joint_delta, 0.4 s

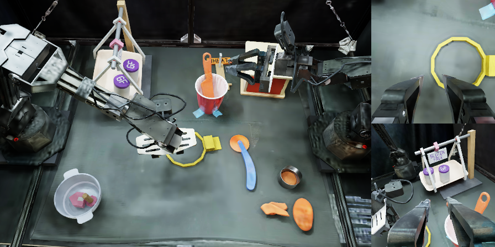R joints -14 -31 60 3 -23 9, 89 -106 260, 25 96 -14, 94 -28 -20, 22. L joints -15 23 3 19 72 -126, -51 60 57, 33 6 -94, 20 -98 1, 30. Camera -427 -3 812, 52 1 -85, 3 -100 0

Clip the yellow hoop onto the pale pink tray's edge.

R500500500500500500501 L510515524507460495499
